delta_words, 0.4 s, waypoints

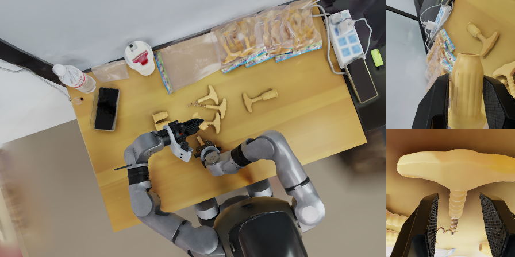R 45 962 -17, -21 92 34, -84 1 -54, 33. L 28 784 44, 87 35 35, -14 86 -49, 24. Camera 978, 1 100 4, 100 -1 0

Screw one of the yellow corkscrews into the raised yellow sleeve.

R down 6 away 3 tipaway 0 close 1 L right 0 tipaway 0 close 24
